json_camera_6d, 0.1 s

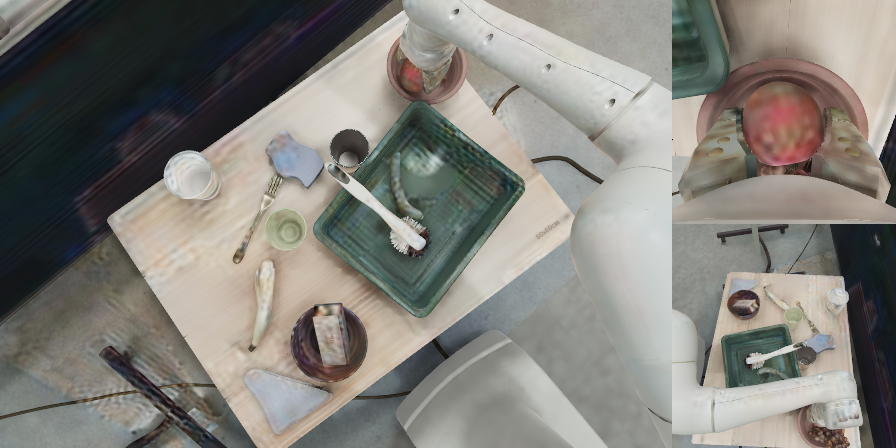R 161 -300 845, 1 9 100, -65 -76 8, 66. Camera 888, -1 -9 -100
{"arm": {"position": [0.161, -0.300, 0.845], "rotation": [-0.762, 0.646, -0.047, -0.647, -0.758, 0.078], "gripper": 0.066}}

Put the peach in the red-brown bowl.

{"arm": {"position": [0.160, -0.300, 0.853], "rotation": [-0.761, 0.647, -0.046, -0.648, -0.758, 0.076], "gripper": 0.079}}
